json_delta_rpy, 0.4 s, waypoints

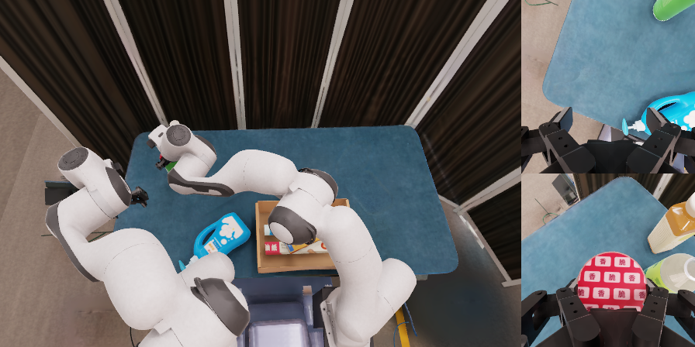R 490 444 201, 27 38 -88, 82 -57 0, 58. L 234 495 302, 0 0 -100, 46 -89 0, 85. Camera -93 49 1205, 47 3 -88, 5 -100 -1

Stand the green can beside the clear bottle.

{"right": {"position": {"x": 1.6, "y": 0.2, "z": -2.6}, "rotation": {"roll": 0.1, "pitch": -0.3, "yaw": -0.2}, "grip": 1.00}, "left": {"position": {"x": -0.1, "y": 0.1, "z": 0.0}, "rotation": {"roll": -0.2, "pitch": 0.0, "yaw": -0.3}}}
